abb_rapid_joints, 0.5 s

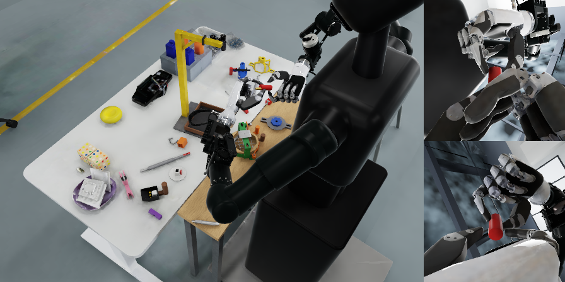R joints 99 -39 -44 112 97 26 -34, 257 -2 352, 43 83 35, -44 54 -72, 27, tips -15 120 192, -16 174 200, -26 128 150, -48 134 143, -69 139 137. L joints -32 40 -31 -99 53 -15 -31, 265 20 362, -56 -74 38, 83 -53 19, 17, tips 57 137 190, 60 177 200, 60 135 146, 80 139 136, 101 145 128. Camera -145 775 1143, 40 -48 -78, -77 -64 0
T_ROB_R: MoveAbsJ [99.0,-39.2,-43.9,112.0,96.6,25.8,-34.2], vmax, fine, tool0;
T_ROB_R: g_MoveTo 27.3;
T_ROB_R: Set_thumb [-14.5,119.8,191.8];
T_ROB_R: Set_index [-16.0,174.2,200.4];
T_ROB_R: Set_middle [-26.3,127.5,149.7];
T_ROB_R: Set_ring [-47.7,133.9,143.5];
T_ROB_R: Set_little [-68.8,139.3,137.3];
T_ROB_L: MoveAbsJ [-31.8,40.3,-31.1,-98.8,53.0,-15.2,-30.5], vmax, fine, tool0;
T_ROB_L: g_MoveTo 17.1;
T_ROB_L: Set_thumb [57.1,136.7,190.4];
T_ROB_L: Set_index [60.1,176.9,200.3];
T_ROB_L: Set_middle [59.8,135.4,146.1];
T_ROB_L: Set_ring [79.7,139.3,136.2];
T_ROB_L: Set_little [100.6,144.6,128.3];

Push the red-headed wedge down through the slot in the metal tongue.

T_ROB_R: MoveAbsJ [98.4,-39.5,-41.9,111.8,96.8,23.6,-34.3], vmax, fine, tool0;
T_ROB_R: g_MoveTo 0.0;
T_ROB_R: Set_thumb [-14.5,125.1,190.6];
T_ROB_R: Set_index [-16.3,170.2,199.8];
T_ROB_L: g_MoveTo 0.0;
T_ROB_L: Set_thumb [57.1,136.4,190.5];
